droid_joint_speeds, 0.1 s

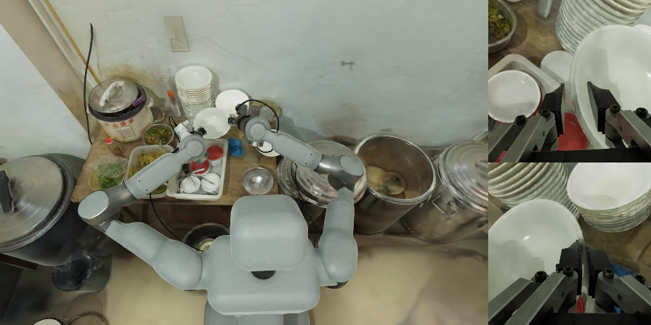R joints 18 70 -39 88 128 -17 62, 680 98 236, 69 37 -63, 12 -91 -40, 8. L joints -30 -32 54 -111 -141 -7 -72, 621 245 221, 74 8 -67, 45 -79 41, 22. Camera -144 43 1189, 52 0 -85, -3 -100 -1

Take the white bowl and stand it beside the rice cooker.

[0.00, 0.00, 0.00, 0.00, 0.00, 0.00, 0.00, 1.00, 0.00, 0.00, 0.00, 0.01, -0.02, -0.01, 0.00, 1.00]
